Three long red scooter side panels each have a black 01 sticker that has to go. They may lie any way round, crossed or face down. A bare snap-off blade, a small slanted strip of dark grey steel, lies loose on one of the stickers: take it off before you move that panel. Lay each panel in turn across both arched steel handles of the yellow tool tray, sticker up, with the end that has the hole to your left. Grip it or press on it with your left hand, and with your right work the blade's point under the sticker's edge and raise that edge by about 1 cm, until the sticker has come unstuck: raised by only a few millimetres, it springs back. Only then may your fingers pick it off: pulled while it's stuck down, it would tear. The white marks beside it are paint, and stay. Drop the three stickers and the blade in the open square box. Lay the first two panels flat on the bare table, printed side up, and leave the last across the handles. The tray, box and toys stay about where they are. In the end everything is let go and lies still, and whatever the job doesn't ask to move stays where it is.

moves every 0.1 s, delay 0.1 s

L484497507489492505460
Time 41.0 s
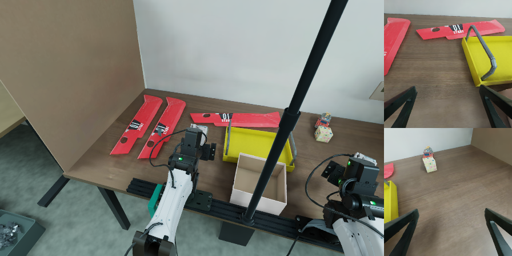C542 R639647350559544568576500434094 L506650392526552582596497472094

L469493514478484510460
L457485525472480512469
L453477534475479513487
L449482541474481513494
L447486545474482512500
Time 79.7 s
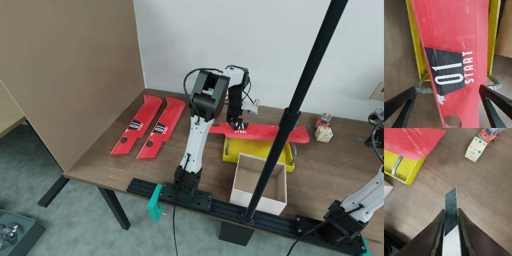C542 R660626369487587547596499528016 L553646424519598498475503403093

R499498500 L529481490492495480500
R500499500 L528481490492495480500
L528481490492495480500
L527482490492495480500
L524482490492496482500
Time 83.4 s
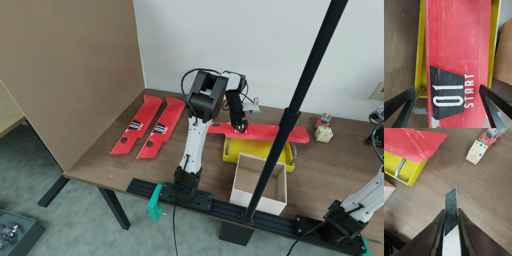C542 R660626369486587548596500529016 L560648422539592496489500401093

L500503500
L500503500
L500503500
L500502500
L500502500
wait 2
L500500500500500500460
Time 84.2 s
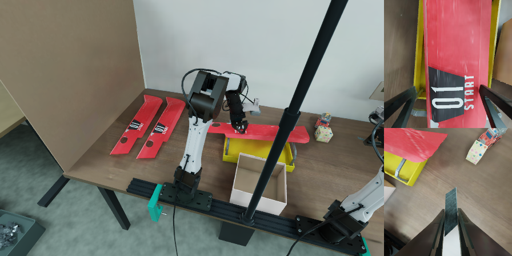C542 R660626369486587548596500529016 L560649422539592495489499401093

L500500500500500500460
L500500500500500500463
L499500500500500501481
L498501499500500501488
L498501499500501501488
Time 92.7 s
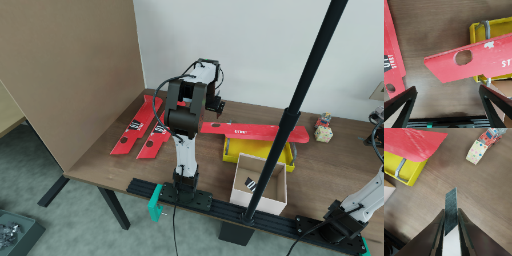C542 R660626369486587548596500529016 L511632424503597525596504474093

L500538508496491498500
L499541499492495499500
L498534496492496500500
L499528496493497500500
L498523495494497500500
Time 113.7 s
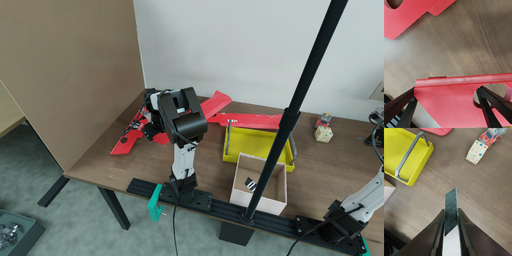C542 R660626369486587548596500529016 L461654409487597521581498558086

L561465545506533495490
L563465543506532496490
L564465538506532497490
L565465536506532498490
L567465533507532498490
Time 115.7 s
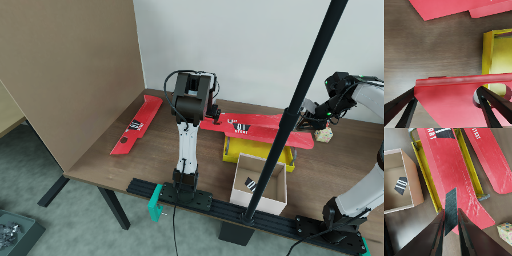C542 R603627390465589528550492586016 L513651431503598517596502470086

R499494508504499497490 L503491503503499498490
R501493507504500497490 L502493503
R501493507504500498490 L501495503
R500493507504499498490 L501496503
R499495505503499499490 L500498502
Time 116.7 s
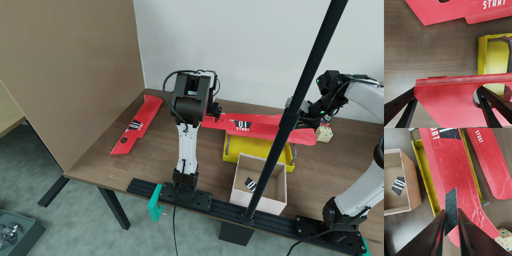C542 R601626392467590529547489588016 L514648432505598520596501471086

hold
L499508500500501503490
L499516501501501506490
R490510504 L498522499500501506490
R481519509 L494529493497500507490
R475529509 L491528488494499506490
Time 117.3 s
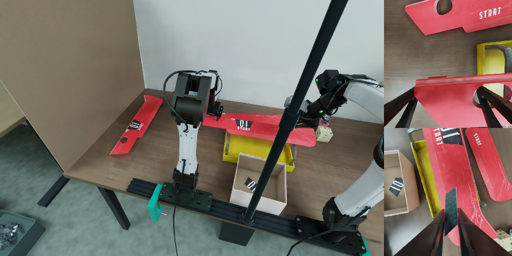C542 R599626395466589532545485588016 L516648435505596526595504470086

R475538504493503500490 L492523489494499505490
R477539503493504500490 L493520490494499504490
R479536503493505500490 L494520490494499504490
R484532501493505500490 L494520490494499504490
R488528499493505500490 L494520490494499503490
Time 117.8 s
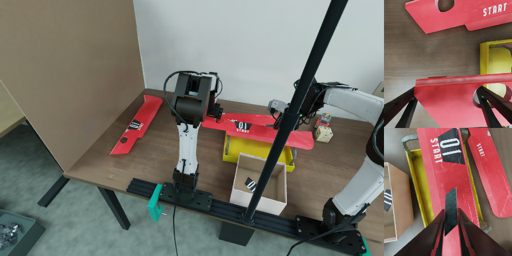C542 R587635401465588533543484589016 L516650435503597526595505470086

R491525499494505499490 L494517491494500503490
R491523499495504499490 L494514493495500504490
R495520496495504499490 L494511496497501504490
R500517493494504500490 L493507497498501504490
R503514493494503500490 L493505498499501505490
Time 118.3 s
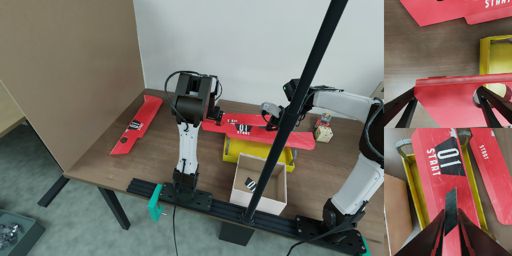C542 R582640403466588532545485588016 L516654433504598522596502471086

R503513493495503500490 L493504499499501505490
R503513493495503500490 L493504499499501504490
R503511493496503500490 L493504499499501504490
R503509494496502500490 L493504499499501504490
R502506497 L493504499499501504490
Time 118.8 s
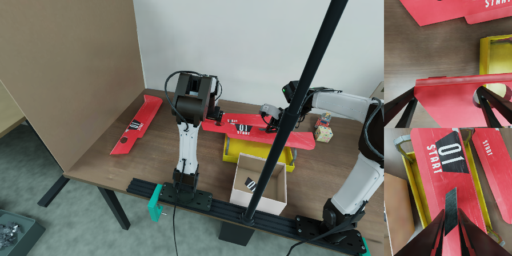C542 R582642402466589530546488588016 L516654433504598522596502471086

R502503498 L493504499499501504490
R502503499 L493504499499501504490
R501502499 L493504499499501504490
L493504499499501504490
L493504499499501504490
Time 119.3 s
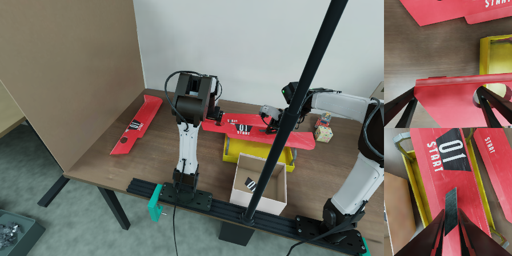C542 R582643402467590529547489588016 L516654433504598522596502471086

L493504499499501504490
R496504502502500498490 L493504499499501504490
R492508506504501497490 L493504499499501504490
R491509508504501497490 L493504499499501504490
R491507506503501497490 L493504499499501504490
R492506506 L493504499499501504490
R492505506 L493504499499501504490
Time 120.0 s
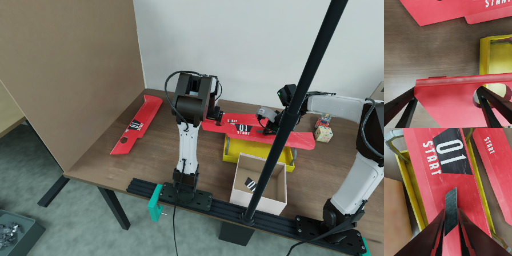C542 R580646404469590532547485587016 L516654433504598522596502471086

R493504505 L493504499499501504490
R495503503 L493504499499501504490
R496503502 L493504499499501504490
R496503502 L493504499499501504490
R496503502 L493504499499501504490
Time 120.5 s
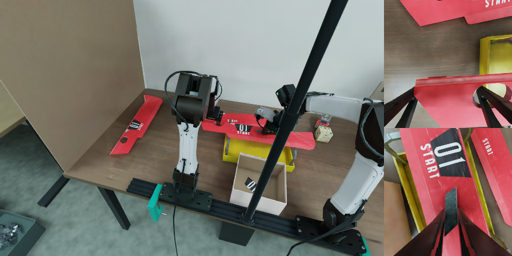C542 R580646404470589533548484586016 L516654433504598522596502471086

R496503502 L493504499499501504490
R497503501 L493504499499501504490
R497503501 L493504499499501504490
R497503501 L493504499499501504490
R494502503 L493504499499501504490
R491502505 L493504499499501504490
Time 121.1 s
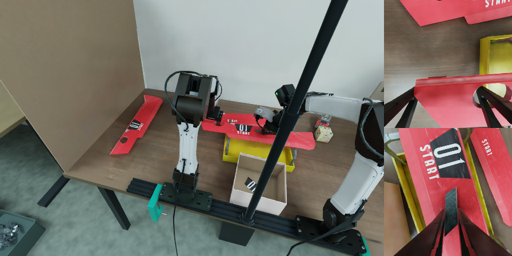C542 R579647405470589534548483586016 L516654433504598522596502471086

R487501507 L493504499499501504490
R486500507 L493504499499501504490
R486499507 L493504499499501504490
R486498507 L493504499499501504490
R486496507 L493504499499501504490
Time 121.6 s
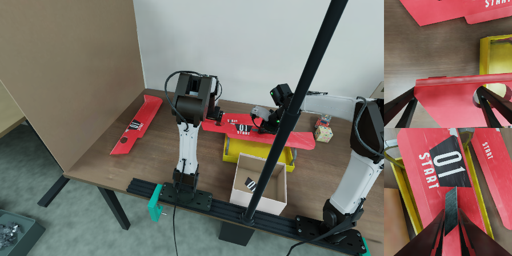C542 R576647407472590534548483586016 L516654433504598522596502471086

R483496508 L493504499499501504490
R485497507 L493504499499501504490
R487496505500498502490 L493504499499501504490
R491495503 L493504499499501504490
R492495502 L493504499499501504490
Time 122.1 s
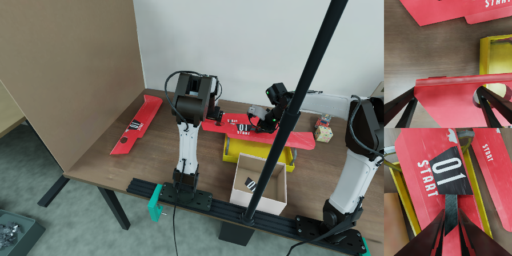C542 R573647409473590533548483586016 L516654433504598522596502471086

R494495502 L493504499499501504490
R494495502 L493504499499501504490
R494495501 L493504499499501504490
R496495500 L493504499499501504490
R498495500 L493504499499501504490
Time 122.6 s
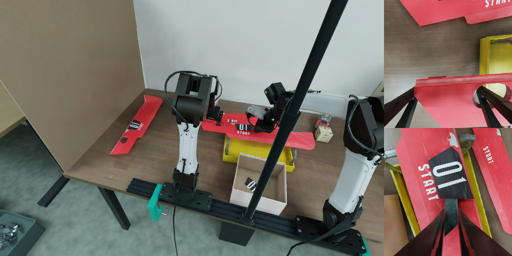C542 R572648409472590533548483586016 L516654433504598522596502471086

R499495501 L493504499499501504490
R500495502 L493504499499501504490
R501496502 L493504499499501504490
R501496502 L493504499499501504490
R501497502 L493504499499501504490
R501497502 L493504499499501504490
R501497501 L493504499499501504490
R501498501 L493504499499501504490
R501498501 L493504499499501504490
R501498501 L493504499499501504490
R501498501 L493504499499501504490
R500498501 L493504499499501504490
R500498500 L493504499499501504490
R500498500 L493504499499501504490
R500498500 L493504499499501504490
L493504499499501504490
R508498496 L493504499499501504514
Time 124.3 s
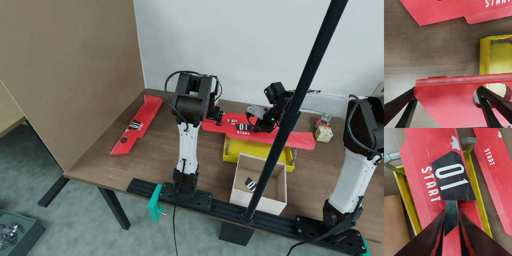C542 R571647409471590532547484587016 L516654433504598522596502471086

R516499492 L493504499499501504509
R523496486 L493495499501501504508
R528496481 L496486499503500501500
R531494477498500500490 L497473499507500500500
R532492473497500500490 L498460499511500498500
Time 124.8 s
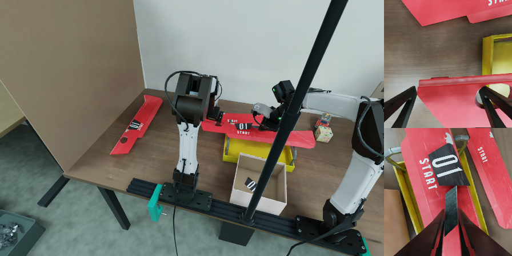C542 R577643407470589535548482586016 L515653433502598522595505470093

R545492474495505502490 L500446500515501496500
R557492475493509504490 L504436501518501493500
R565494476491512505490 L518447499512515493500
R564495475492513506490 L533461498505528494500
R561493476494513507490 L546470499500540494500
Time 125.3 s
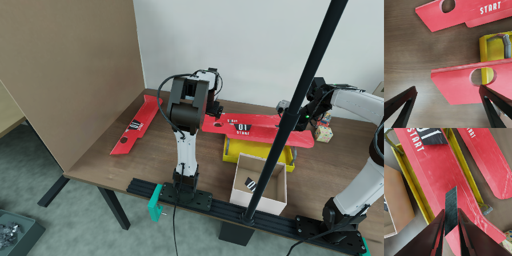C542 R600636399471590534561490579016 L514641430501595530592511464093

R560489476497514507490 L553474500499545493500
R559488474498515506490 L555478498498547491500
R558487474499515505490 L556478497499548490500
R557488471500516505490 L556476496500549488500
R557491469500517504490 L557476495500549486500
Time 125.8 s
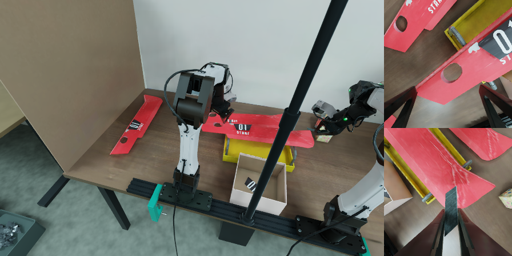C542 R631631387474589537581500558016 L531639428513598514554505416093

R555491466502517503490 L557476493500549484500
R554490466503517502490 L558476492501549482500
R554488464504517501490 L558480491501547481500
R553487463504517501490 L559483490502546480500
R533492476503510500490 L549495491502532482500
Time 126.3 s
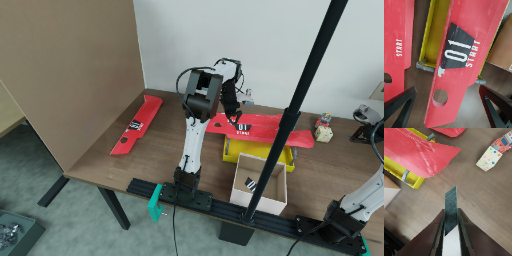C542 R654627373483588545594501534016 L548638424524597498502498400093

R513497489502503501490 L540503493502518485500
R499501498 L529502495501508487500
R496502500 L521502493498503490500
R497503499 L517497494498501491500
R497503498 L516492495498500491500
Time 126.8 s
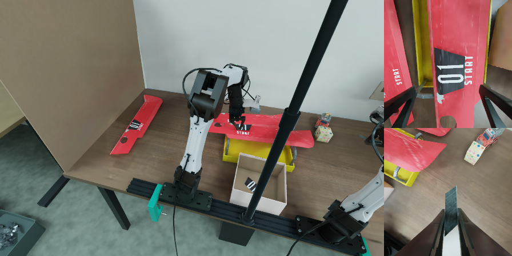C542 R660625369487586549596499528016 L557644422529596494479500402093

R498503498 L516489496498499491500
R499503499 L516488496498499491500
R500503499 L516488497498499491500
R500503499 L516488497498499491500
R500503499 L514489498499499491500
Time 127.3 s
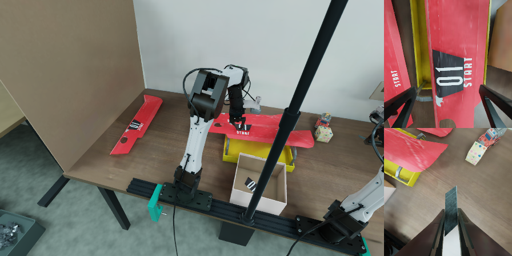C542 R660625369486586549596500528016 L557644422530595493479500402093

R500503499 L511490499499499493500
R500503500 L507491499499499495500
R500503500 L504492499500499497500
R500502500 L502493501
L501494501
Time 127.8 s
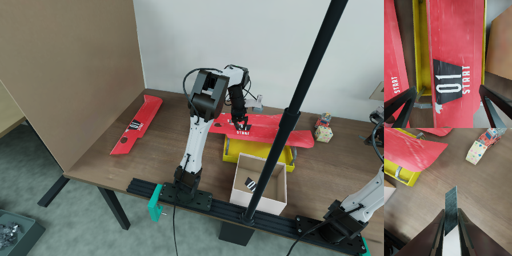C542 R660625369485586548596500528016 L560643421536593491480498402093

L500494502
L500495501
L500496501
L499497500
L499497500
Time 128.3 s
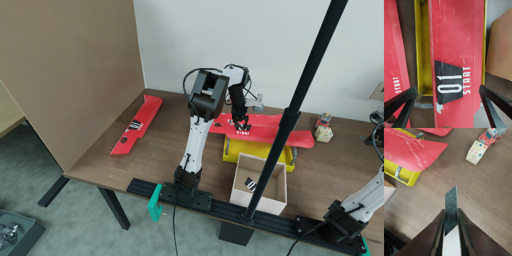C542 R660625369485586548596500528016 L561642421536593492480499402093

L499497500
L499498500
hold
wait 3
L501507498499499499500
L503514495498499498500
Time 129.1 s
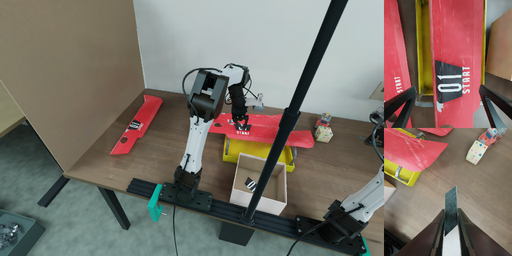C542 R660626369485586548596501528016 L561641421537593493480500402093

L504519493497499499500
L504522490495499500500
L505522491495499500500
L504523492495499500500
L502520492495499500500
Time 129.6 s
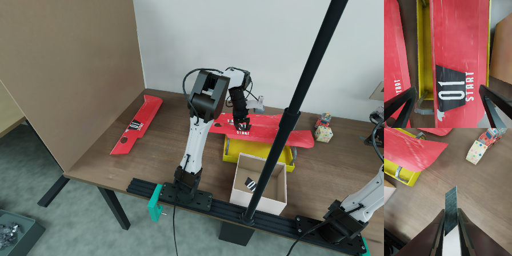C542 R660626369485586548596501528016 L563645421538592495480502402093

L500517492495499500500
L499514493495499500500
L499512493495500500500
L500512494496500500500
L499512494496500500500
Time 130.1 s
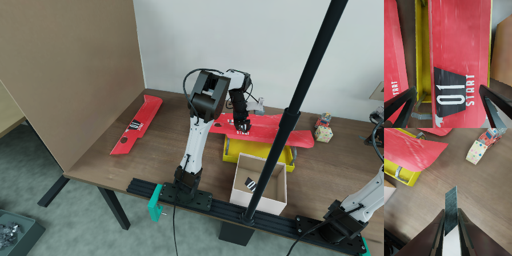C542 R660626369485586548596501528016 L563646421539592494481501402093

L499510495497500501500
L500507497
L500505499
L500505499
L500505499
L500504500
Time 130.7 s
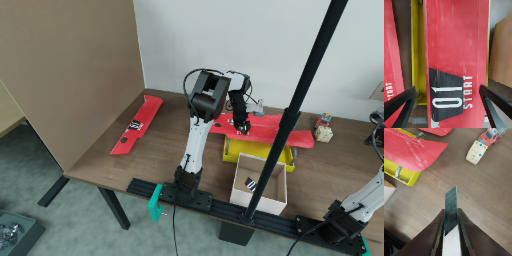C542 R660626369485586548596501528016 L563648419539592492481499402093

L500504500
L500503500
hold
hold
L500501501500500500460
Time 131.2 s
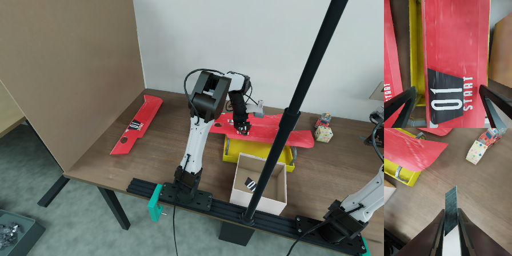C542 R660626369485586548596501528016 L563649419538592491481499402093

L500501501500500500460
L500500500500500500463
L499500499499500500481
L498501498499501501488
L498501498499501501488
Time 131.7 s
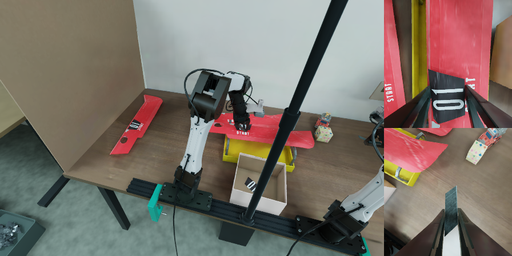C542 R660626369485586548596501528016 L564649420539592492482499402049

L498501499500501501488
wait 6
L499486500504501498490
L499472500507501496490
L500460488510504496490
L502449478513506496490
L506453459513511500490
L508464446511515504490
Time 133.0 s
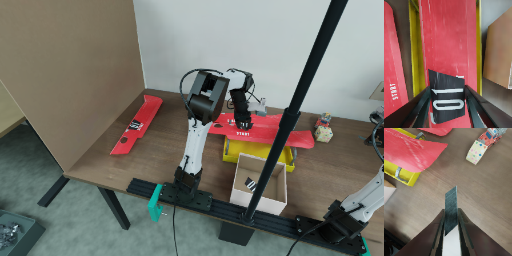C542 R660626369485586548596501528016 L565639412539592495474506404049

L507483437508518509490
L505493438508519512490
L502502440509520514490
L500507443510521514490
L498507443512523512490
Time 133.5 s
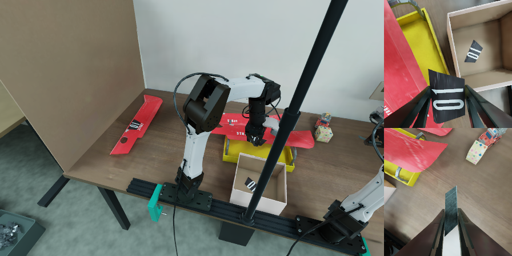C542 R660626369485586548596501528016 L569640384521597489446502416049

L498504443513525510490
L498509450513523507490
L499517458513521505490
L498531479510511502490
L501540495508504498490
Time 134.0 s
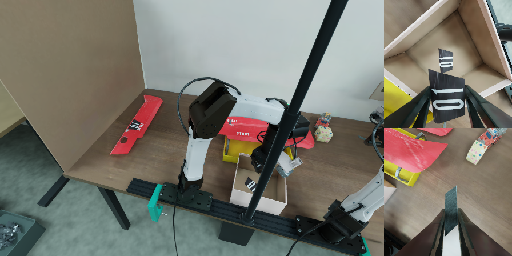C542 R660626369485586548596501528016 L569650356500600495418497443049

L500527504505499498490
L499511505504498499490
L504499505503498497490
L505498504503497497490
L505497504502497497490
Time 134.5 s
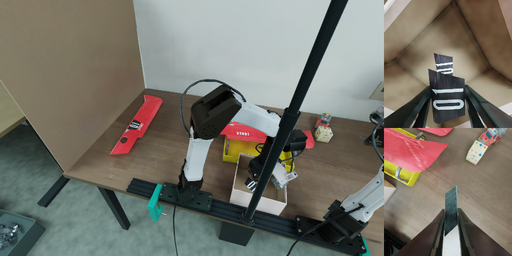C542 R660626369485586548596501528016 L568659355499600499416498445049

L505497504502497497490
L504497503502498497490
L502497502502498498490
L501497501
L500497501
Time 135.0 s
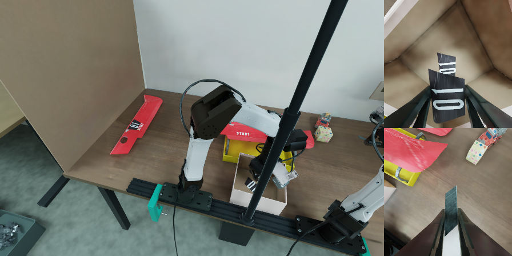C542 R660626369485586548596501528016 L569659356500600501417501444049

L501497500
L501497499
L501498499
L500498499
hold
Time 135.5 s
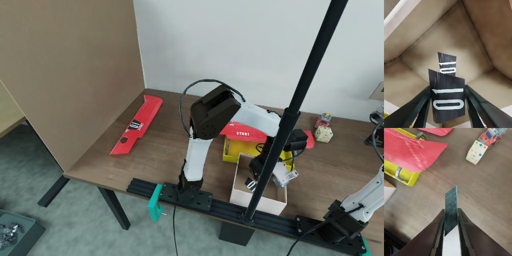C542 R660626369485586548596501528016 L569658356501600501418502443049

hold
hold
hold
L500500500499500500540
L500500500499500500540
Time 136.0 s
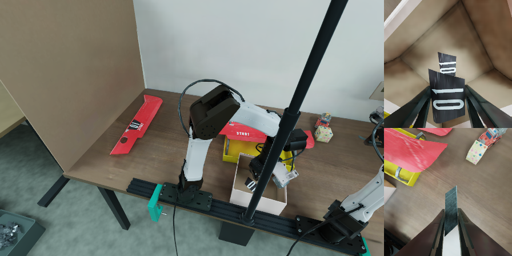C542 R660626369485586548596501528016 L569658356502600501418502443056

L500500500499500500529
L500500500499500500507
hold
hold
hold
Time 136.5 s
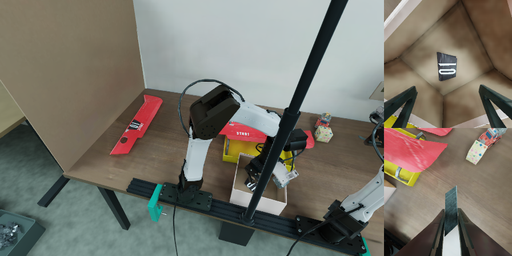C542 R660626369485586548596501528016 L569658356502600501418502443093

hold
L502484500501500493500
L504469501503500487500
L502458507504495484500
L500458513503490485500
L490471529501477492500
